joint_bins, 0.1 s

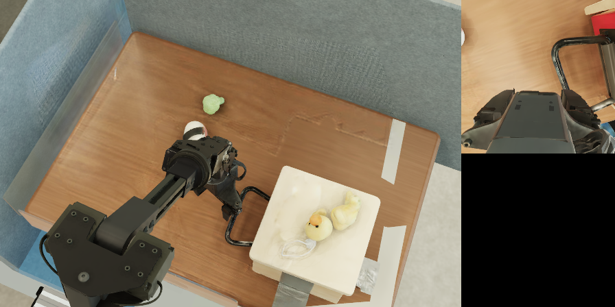R joints 2 13 29 -2 48 20, 285 9 59, -4 1 -100, -28 -96 0, 50. Camera 7 -155 871, 40 20 -90, 45 -89 0

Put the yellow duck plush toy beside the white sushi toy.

120 121 119 129 144 123 255
